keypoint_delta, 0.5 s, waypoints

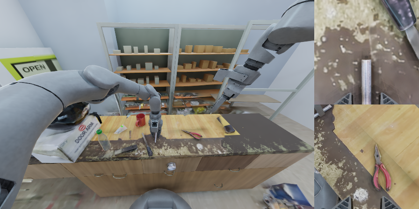R 325 302 426, -20 97 17, 64 0 77, 32. L -11 607 478, 0 100 -1, -100 0 6, 29. Base. Camera 636, 0 54 84, 100 0 0

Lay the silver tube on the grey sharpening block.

R500499500497501496503501502 L500513498504500500495500501 B500500500
